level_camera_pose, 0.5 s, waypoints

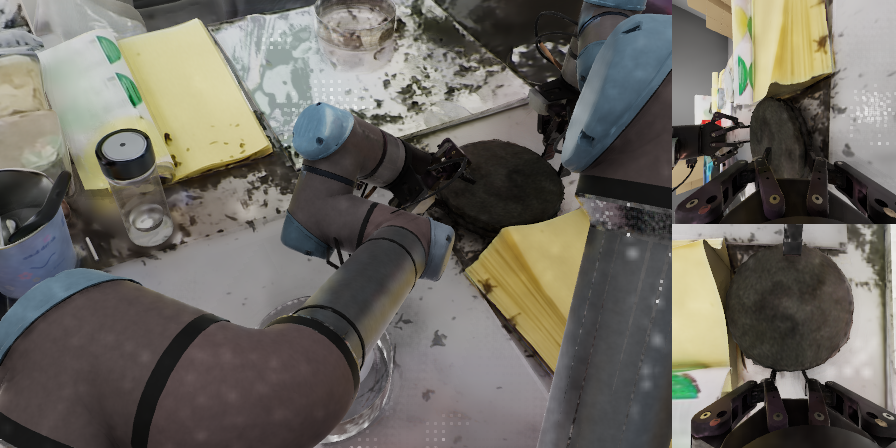R 375 717 783, 0 100 0, -38 0 92, 40. L 192 711 707, 70 65 29, -60 76 -25, 57. Camera 752, 0 74 67, 100 0 0
R594679446500600500462500592040 L548678427570565529440576475057

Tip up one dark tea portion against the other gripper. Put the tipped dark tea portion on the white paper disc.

R593680446500600500462500592040 L550670427573561530444579476043
